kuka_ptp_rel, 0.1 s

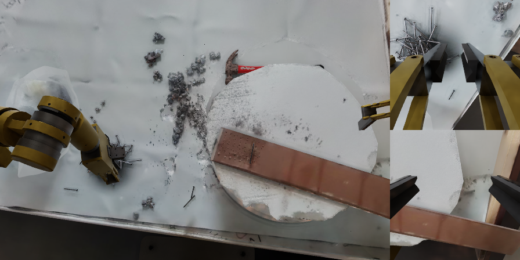R joints -47 40 87 -99 57 135 28, 432 -468 164, 0 1 -100, -1 -100 -1, 91. L joints 20 78 -14 -103 -76 107 -31, 311 203 84, -3 5 -100, -95 -31 1, 21. Camera 123 -70 896, 36 8 -93, 6 -100 -6

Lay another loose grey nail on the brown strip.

L: PTP_REL {A1 1.57, A2 -2.84, A3 0.02, A4 -3.90, A5 -0.09, A6 2.39, A7 4.27}
L: GRIP(21.6)
